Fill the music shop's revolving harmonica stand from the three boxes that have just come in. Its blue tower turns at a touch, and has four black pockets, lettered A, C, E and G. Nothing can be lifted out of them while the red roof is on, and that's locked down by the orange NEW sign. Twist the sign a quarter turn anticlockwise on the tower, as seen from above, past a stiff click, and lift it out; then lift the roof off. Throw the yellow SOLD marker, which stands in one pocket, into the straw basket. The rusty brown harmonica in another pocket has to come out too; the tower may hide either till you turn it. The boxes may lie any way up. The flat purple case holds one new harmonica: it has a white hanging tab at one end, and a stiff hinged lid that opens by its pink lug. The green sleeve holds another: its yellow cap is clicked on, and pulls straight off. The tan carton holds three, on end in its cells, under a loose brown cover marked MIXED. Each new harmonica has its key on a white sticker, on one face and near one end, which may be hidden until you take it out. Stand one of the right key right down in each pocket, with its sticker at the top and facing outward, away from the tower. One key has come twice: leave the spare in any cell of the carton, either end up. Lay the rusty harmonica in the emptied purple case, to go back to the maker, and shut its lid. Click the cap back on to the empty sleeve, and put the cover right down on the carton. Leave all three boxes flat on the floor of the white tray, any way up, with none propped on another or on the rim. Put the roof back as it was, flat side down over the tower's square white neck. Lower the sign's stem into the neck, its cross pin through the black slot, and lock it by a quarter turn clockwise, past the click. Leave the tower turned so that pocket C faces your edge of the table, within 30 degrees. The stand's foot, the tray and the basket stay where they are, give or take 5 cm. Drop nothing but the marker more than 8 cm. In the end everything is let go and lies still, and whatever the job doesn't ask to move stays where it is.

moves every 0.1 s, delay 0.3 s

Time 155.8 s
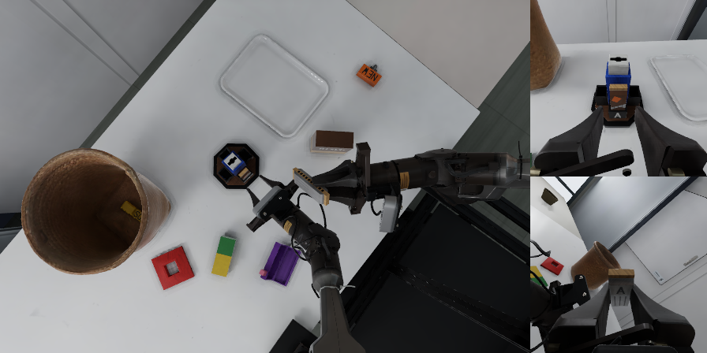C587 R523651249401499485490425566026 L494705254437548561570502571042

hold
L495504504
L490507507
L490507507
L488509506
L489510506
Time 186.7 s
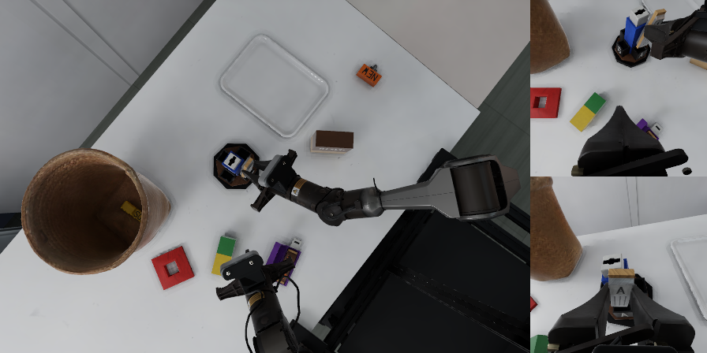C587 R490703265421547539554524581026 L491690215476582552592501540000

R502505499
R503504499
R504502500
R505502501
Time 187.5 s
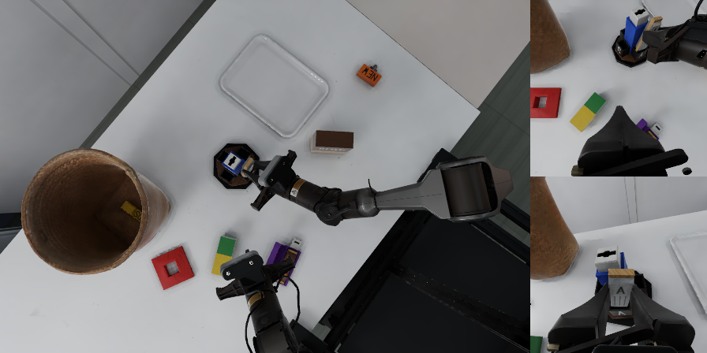C587 R490707265421547540555524580026 L491690215476582552592501540000

R501506497508501495490
R500507497509501494490
R500509497509501493490
R500510497509500493490
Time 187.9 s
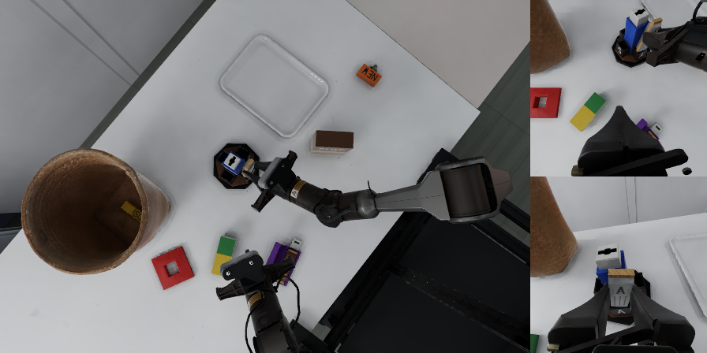C587 R490707265422547541555520581026 L491690215476582552592501540000

R499510497509500493490
R499509497509500493490
R500506498507501495490
R501502499504501498490
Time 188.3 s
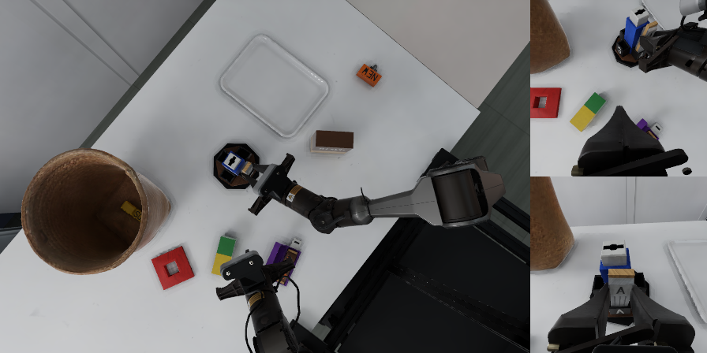C587 R489709263425548546556509582026 L491690215476582552592501540000

hold
R502499499
R502499500
R502498500
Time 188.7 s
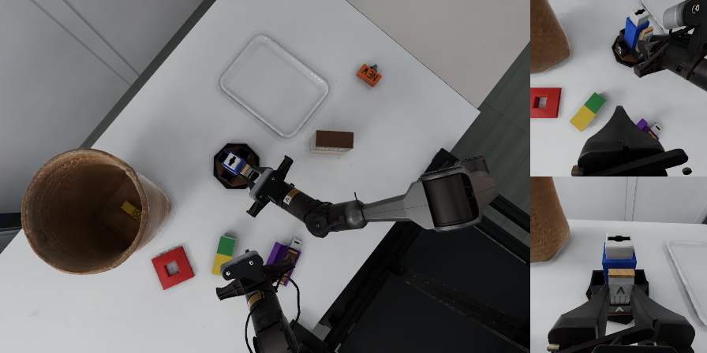C587 R489712263427549548556502583026 L491690215476582552592501540000

R502499499
R502499499
R502499500
R502499500
R502499499
R502499500
R502499500
R502499500
R502499500
R501501500 L500509496496499494500
R501504500 L499517491492498489500
R500507500 L500523489488497485500
R500509501 L500525489487497483500
R500508500 L500526489487497483500
R500505500 L500526488487498482500
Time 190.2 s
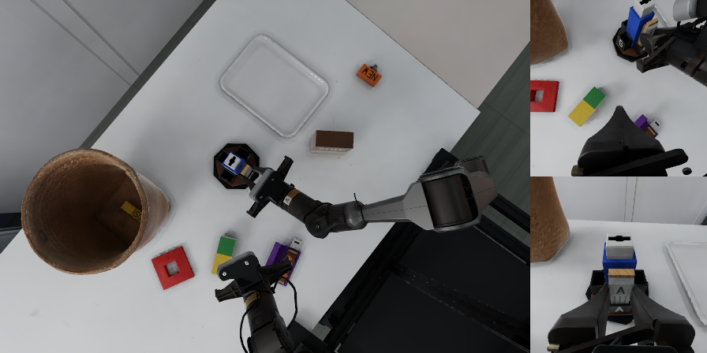C587 R489712263427548549556501583026 L491693212481586548591497542000

R500503500500500499517 L501525488487498482500
R500503499500499499517 L501525488487498482500
R500504499500499499514 L501525488488497482500
R500503499 L501525487488497482500
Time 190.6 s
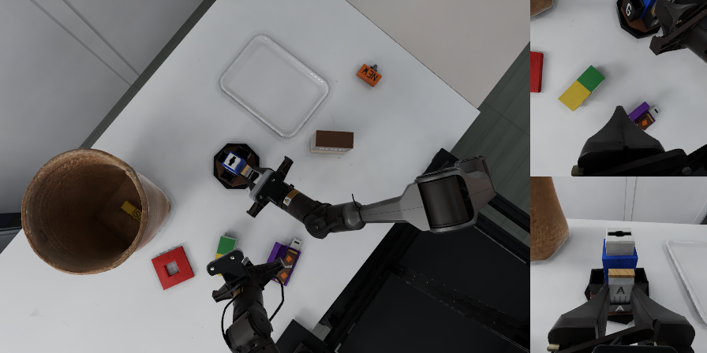C587 R489713263428548549557501582027 L491701208497594534587486548000

R511497491 L503528491490498486500
R522490483 L505530495492499489500
R519491478491499502506 L504521499495500493500
R511493475483499505506 L502511500498500496500
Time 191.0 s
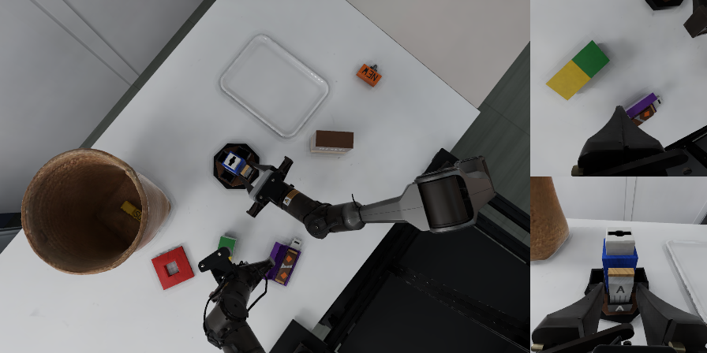C587 R489713263428548549557501582042 L490709204514597522581476554000

R502499477477500506500 L500505500
R497505478475500505500 L500503501
R496507477474499504500 L500503501
R496506478474499504500 L500503500
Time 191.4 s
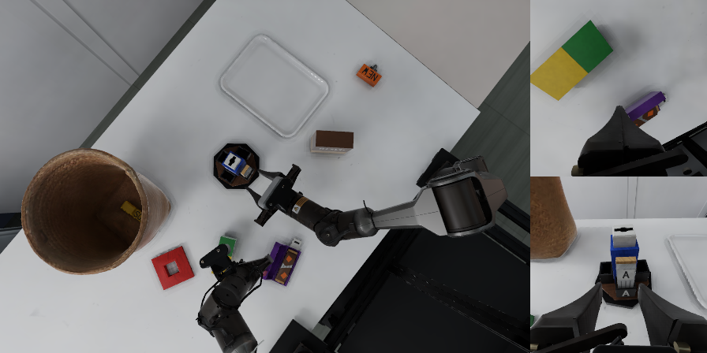C587 R493711257426550545556510582048 L491715203521596517578473556000

R496504479473500503500 L500503500
R498504479473500502500 L500503500
R500504479473500500500 L500503500
R501504478474501499500 L500503500
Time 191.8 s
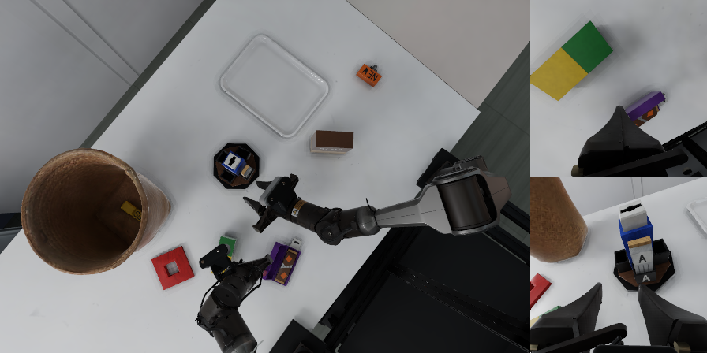C587 R492713249424557530556536575048 L491715203521596517578473556000

R503504478474501498500 L500502500
R504503478474502497500
R505502479474502496500
R507501479474503495500
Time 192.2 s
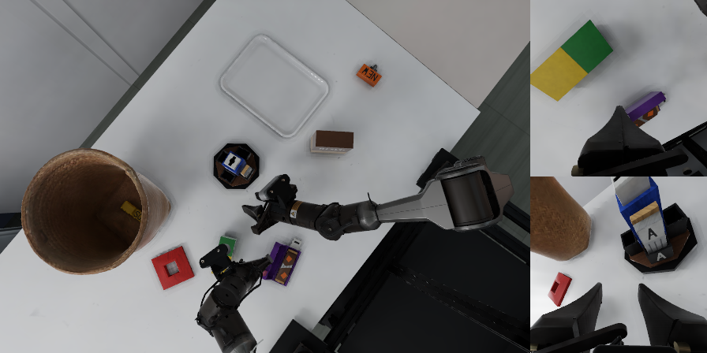C587 R491715243424563515558556560048 L491715203522596517578473556000

R509500479475503493500
R510500480475504492500
R512500480476504491500
R513499481475505490500
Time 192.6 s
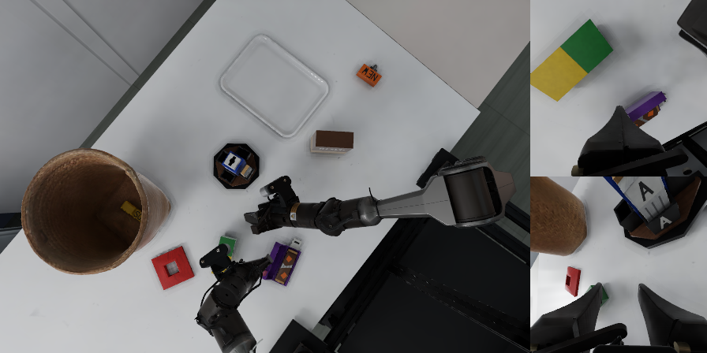C587 R493717236427569500563567539048 L492716203522596517578473556000

R514498482476506489500
R515498482476506488500
R518498483477507486500
R520497484479506485500
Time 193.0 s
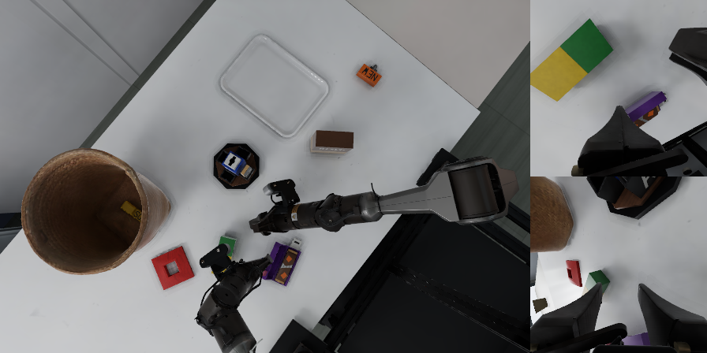C587 R497719231434574486572567519048 L492716203522596516578473556000

R521497486481506484500
R522497487481507483500
R524497488482508482500
R526496489483508482500
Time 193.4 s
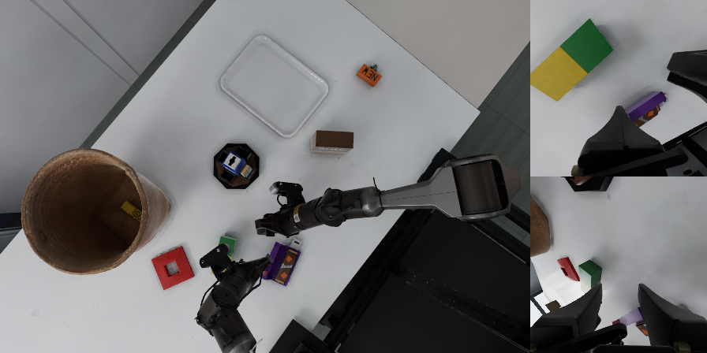C587 R503720226444579473582557496048 L492716203522596516578473556000

R527496491485508481500
R528496492486508480500
R528496494488508480500
R525495496490508482500
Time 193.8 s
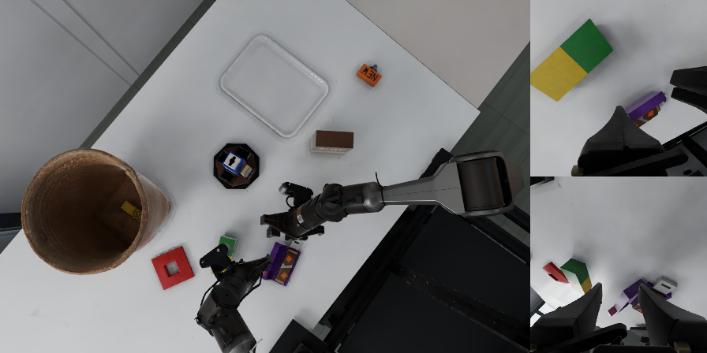C587 R510720222456582464590538479048 L492716203522596516578473556000

R521494497492506485500
R515495498494504490500
R511498497495503492500
R509500496496502494500
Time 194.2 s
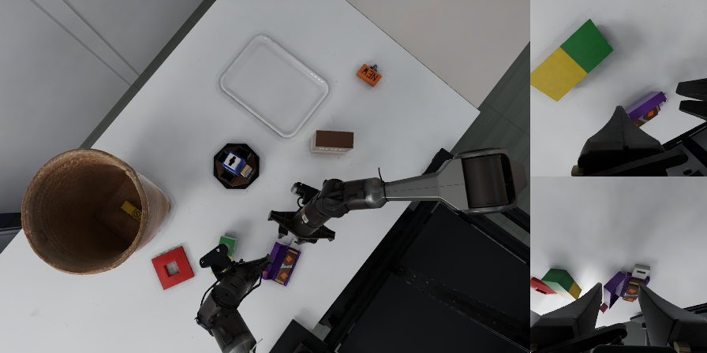C587 R517720221469585458593517466048 L491716203522596517578473556000

R509502495496502493500
R509504495497502493500
R510506494497502492500
R509507494497502493500
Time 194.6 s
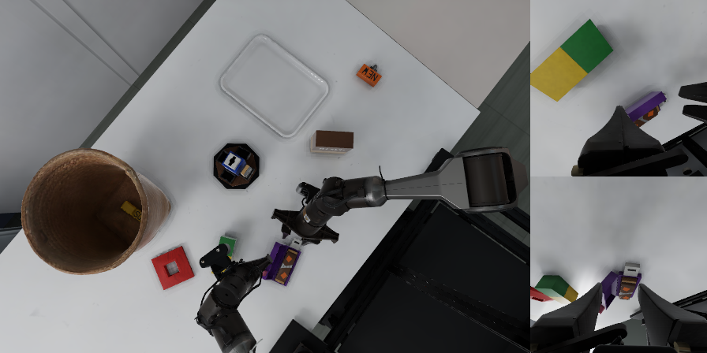C587 R520720220473586456592509463048 L491716203522596517578473556000

R508505495497500494500
R507503496498499496500
R507502496498499496500
R506502496498499497500
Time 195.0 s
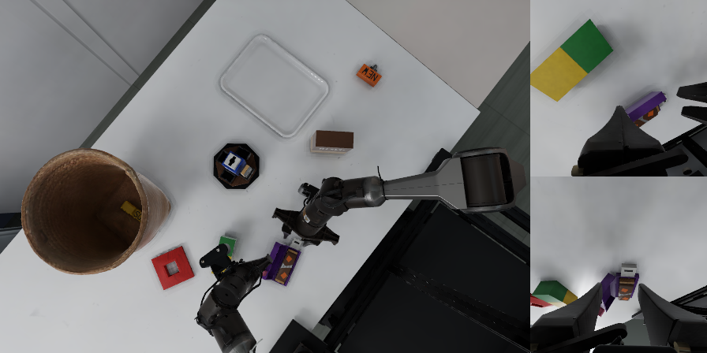C587 R521721220475586455591505459048 L491716203522596517578473556000

R506502496498499497500
R506502496498499497500
R506502496498500497500
R506502496498500497500
R506502496498500497500
R506502497498500497500
R506502497498500497500
R506502497499499497500
R506502497499499497500
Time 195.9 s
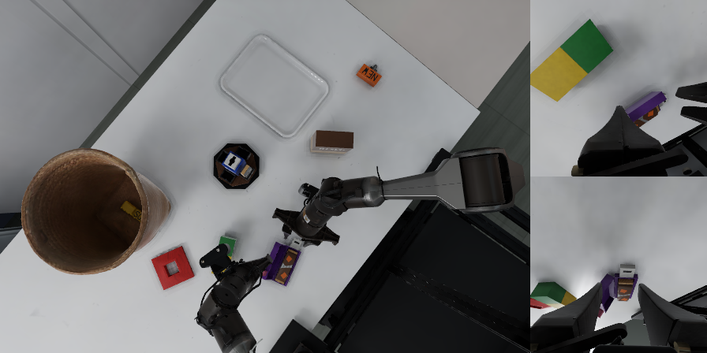C587 R521721220476586455591504459048 L491716203522596517578473556000

R506502497499499497500
R506502498499499497500
R506502498
R505502498
R505502498
R505502498
R505502498
R505502498
R505502498
R505502498
R505501498
R504501499
R503501499
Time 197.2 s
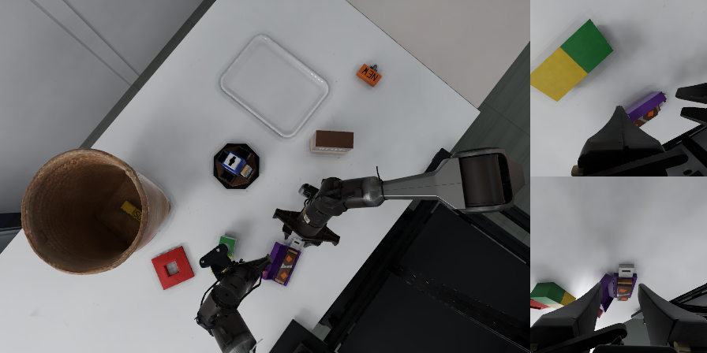C587 R521721219477586454591503459048 L491716203522596517578473556000

R502501499
R502501500
hold
hold
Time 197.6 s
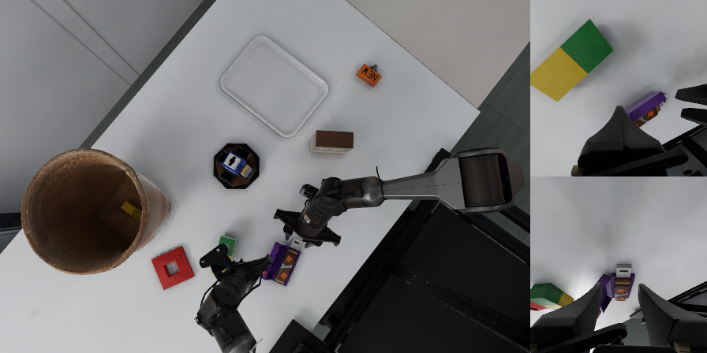C587 R522721219478586454591501459048 L491716203522596517578473556000

R502501499
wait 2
R503508498500501500500 L504507503500500502500
R504514496 L508513504501501503500
R503514496 L508513503
R501514495 L508514502
R498512495 L507514501
R498511495 L507514501
R499508496 L506510500
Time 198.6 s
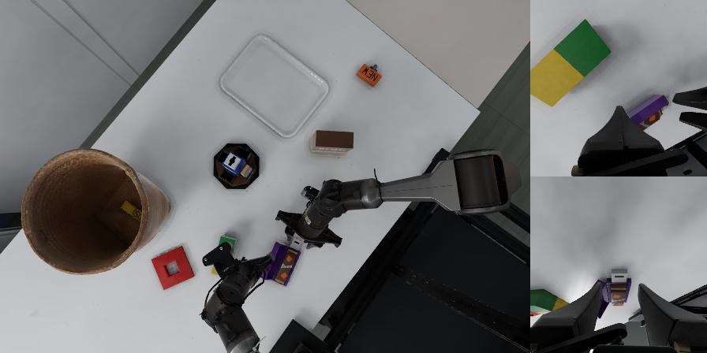C587 R523725218479586453591500459048 L492718204519597518579474555000

R498507497 L506509500
R498507497 L506509500
R498508497 L506511500
R497507496 L506511500
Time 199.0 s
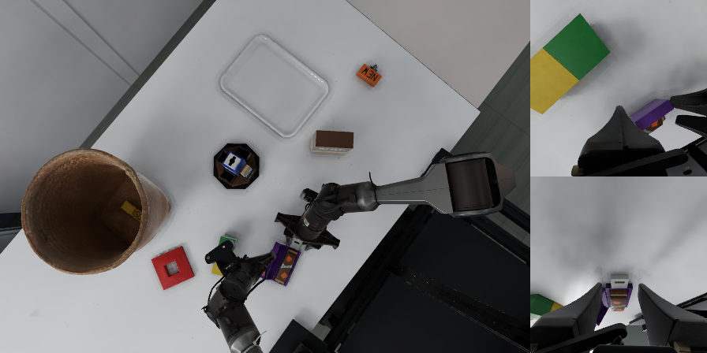C587 R523728216479586453591500458048 L493721205519597518579474556000

R497506497 L506509499
R497503498 L506506499
R497501499 L505504498
R497500499 L505503498
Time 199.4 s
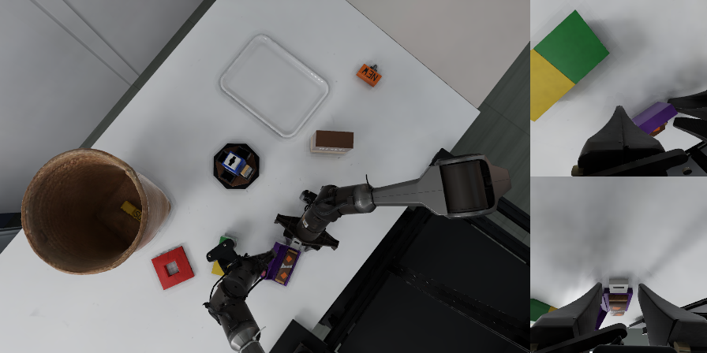C587 R523730215479586454591500458048 L493724205519597518579474556000

R497500499 L505503498
R497499500 L505503498
R497499500 L505503498
R497500500 L505503497
R497500500 L504502498
R497499500 L502501499
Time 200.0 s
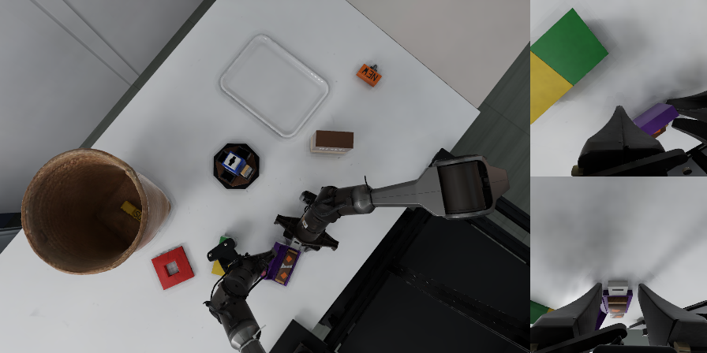C587 R523731215479586454591500458048 L494725206519597518579474556000

R497499500
R497500500
R497500500
R497499500
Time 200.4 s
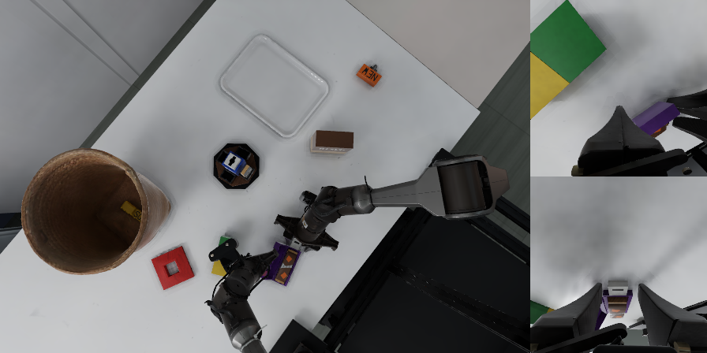C587 R523731215479586454591500458048 L495725205519597517579474555000

R497499500
R497500500
R497500500
R497499500
R497499500
R497500500
R497500500
R497499500
R497499500
R497500500
R497500500
R497499500
R497500500
R497500500
R497499500
R497499500
R497500500
R497500500
R497499500
R497499500
R497500500
R497500500
R497499500500501502460
R497499500500501502460
R498500500500501502468
R498500500500500502478
R499500500500500501478
R499500500500500501478
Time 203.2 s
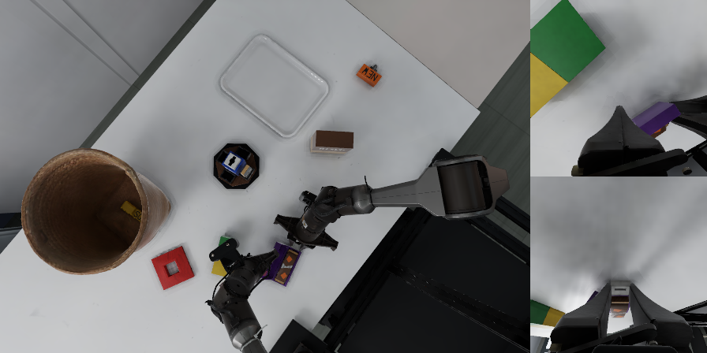C587 R522731215478586454591500458024 L495725205520597517579474555000

hold
hold
hold
hold
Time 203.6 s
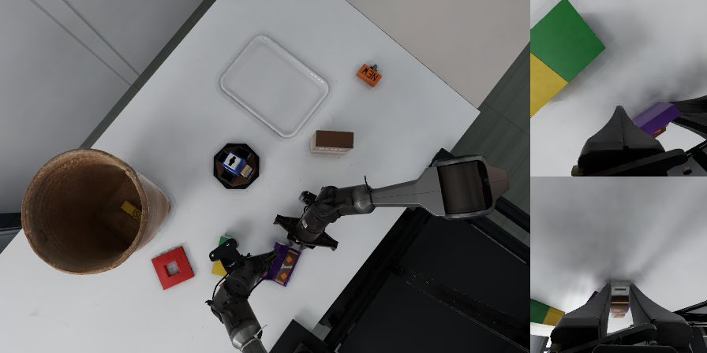C587 R522731215478586453591501458024 L495725205520597517579474555000

L505499498
L510497495
L514496494
L514493494
L515494494
L518494492
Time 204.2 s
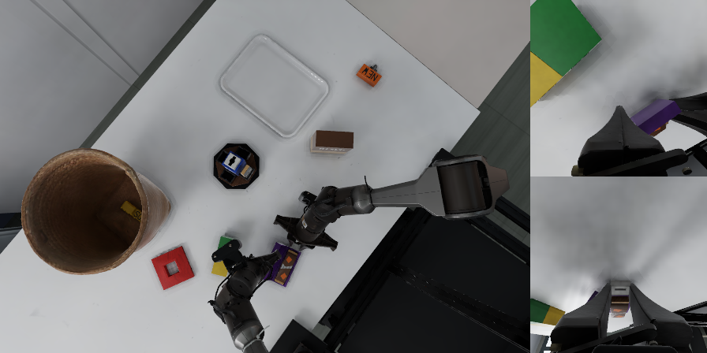C587 R522731215478585453591501459024 L497725204520597517580474555000

L519494492
L518493491
L517494491
L517495491
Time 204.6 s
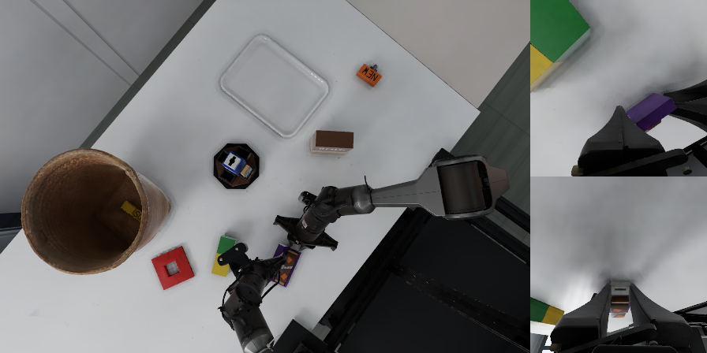C587 R522731215478585453591501459024 L500723203518597518580475554000

L518496492
L518497492
L518498492
L517499492
